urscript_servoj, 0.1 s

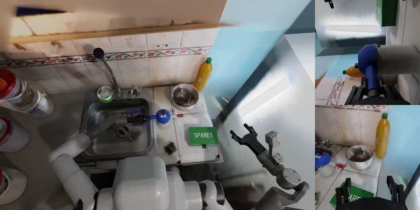R joints -49 29 91 -124 50 45 66, 256 -443 481, 90 33 -28, 34 -94 1, 72. L joints -69 44 102 -78 39 -42 39, 432 -6 281, 4 -100 -1, 0 1 -100, 24. Camera 42 -45 1238, 45 -2 -89, -8 -100 -2
servoj([-0.8554, 0.5125, 1.5903, -2.1602, 0.8640, 0.7836, 1.1606]) # right
rq_move(0) # right
servoj([-1.2060, 0.7744, 1.7802, -1.3635, 0.6884, -0.7333, 0.6820]) # left
rq_move(170) # left

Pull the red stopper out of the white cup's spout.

servoj([-1.2146, 0.7371, 1.7793, -1.3026, 0.7158, -0.7871, 0.7170]) # left
rq_move(255) # left
